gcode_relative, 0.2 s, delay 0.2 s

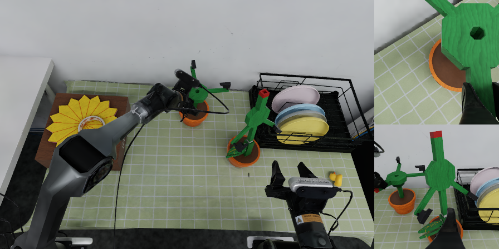R 197 -304 327, 96 -2 -27, -2 -100 -1, 58. L 471 -60 182, 45 -34 -83, -61 -79 0, 20. Camera 5 -2 893, 47 -7 -88, -1 -100 8

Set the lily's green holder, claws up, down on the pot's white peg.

T2 G91 G1 X0.3 Y-0.6 Z-1.5 A-0.3 B-0.7 C0.1 S5.1
